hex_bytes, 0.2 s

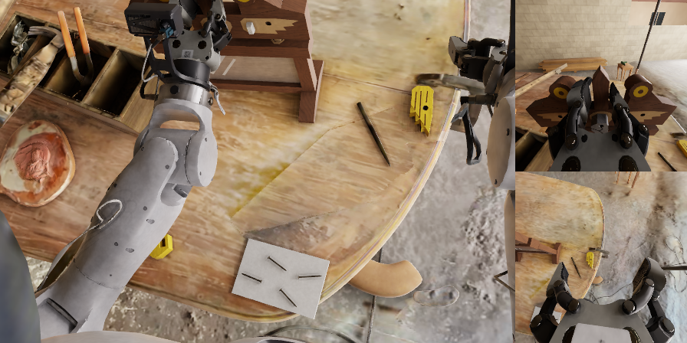R 177 557 345, 9 60 80, 99 2 -12, 121. L -210 556 486, 18 -16 97, 98 0 -18, 28. Camera 851, -21 92 33, 97 23 0

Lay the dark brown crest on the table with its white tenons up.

80080080080080080000095D80884A7FA7EF7FDFFF
